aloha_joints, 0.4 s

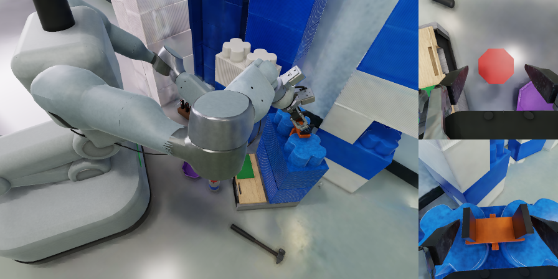R joints 39 44 -84 95 134 -7 59, 676 -275 455, 67 -21 -71, -28 -96 2, 97. L joints 12 -86 57 -65 0 24 59, 349 -197 141, -21 -37 -91, -87 49 0, 79. Camera 160 -642 1022, 21 58 -79, 94 -35 0
[0.201, -1.506, 0.986, -1.126, 0.004, 0.411, 1.026, 0.78, 0.672, 0.771, -1.464, 1.650, 2.345, -0.117, 1.034, 0.96]

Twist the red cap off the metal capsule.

[0.210, -1.533, 0.996, -1.078, 0.009, 0.380, 1.019, 0.79, 0.672, 0.771, -1.464, 1.650, 2.345, -0.117, 1.034, 0.96]
